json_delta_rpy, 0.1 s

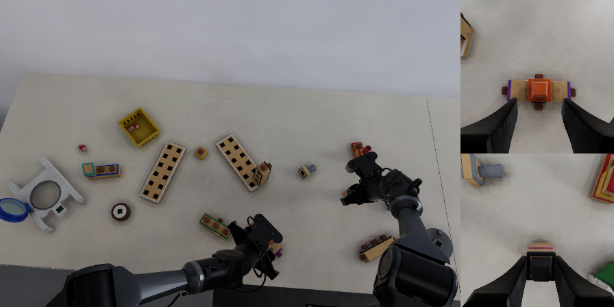R 356 -388 60, 23 11 -97, 45 -89 0, 31. L 193 -117 82, 36 -37 -85, -73 -68 -1, 49. Camera 71 -36 966, 39 2 -92, 6 -100 0

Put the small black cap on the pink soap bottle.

{"right": {"position": {"x": 0.1, "y": 0.1, "z": -0.8}, "grip": 0.00}, "left": {"grip": 0.50}}
